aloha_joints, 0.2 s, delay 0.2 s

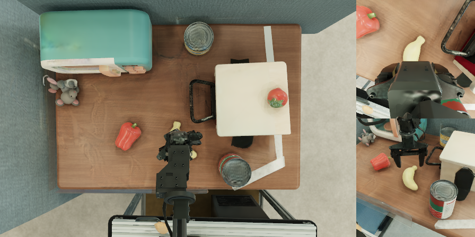R joints 4 3 30 4 55 -29, 273 22 74, 0 -1 -100, 51 -86 0, 56. Camera 349 14 769, -3 2 -100, 4 -100 -2
[0.070, 0.058, 0.519, 0.076, 0.956, -0.501, 0.99]

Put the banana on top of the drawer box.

[0.082, 0.080, 0.532, 0.090, 0.936, -0.490, 1.00]
